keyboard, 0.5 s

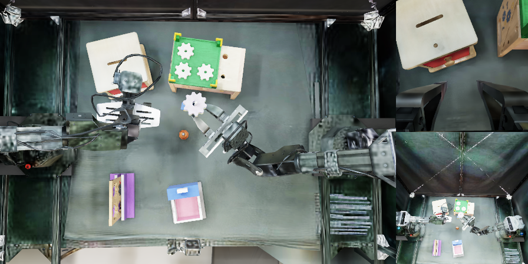R 5 665 99, -75 0 67, -67 0 -75, 17. L -163 752 118, -5 88 47, 99 11 -9, 46. Camera 884, 2 100 6, 100 -2 0

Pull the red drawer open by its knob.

R> x17 L> a33 f12 w10 i4 q14 j10 x1
